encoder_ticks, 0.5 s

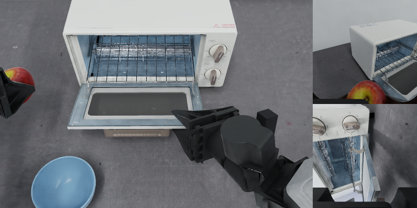R joints 45 89 21 46 21 105, 296 -38 93, 86 35 -36, -37 -4 -93, 39. L joints 15 71 36 14 46 15, 360 277 152, 81 -53 -25, -54 -84 1, 65. Camera -26 17 594, 59 -3 -81, -4 -100 0
2557,3065,2282,2570,2288,3239,39,2217,2861,2462,2207,2569,2215,65

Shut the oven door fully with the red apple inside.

2550,3196,2276,2664,2298,3202,40,2042,2853,2459,2238,2366,2136,55
